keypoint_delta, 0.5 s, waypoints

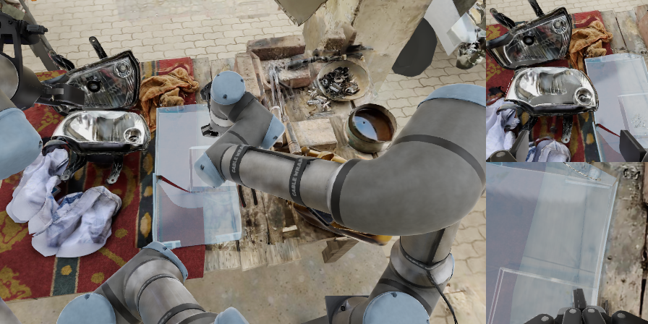R -48 832 574, -9 96 25, 95 0 31, 0. L -349 494 413, -1 87 49, 100 1 -1, 88. Camera 923, 2 87 50, 100 -2 0

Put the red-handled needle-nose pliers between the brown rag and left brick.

R591508343498500499506500502
